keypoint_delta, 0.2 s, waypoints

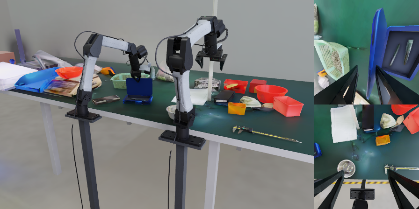R 277 260 1223, 18 89 41, 89 2 -45, 98. L -132 419 1605, 12 90 41, -5 42 -91, 41. Camera 559, 0 36 93, 100 1 0

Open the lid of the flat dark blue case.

R500500500 L506498533505501488507511482
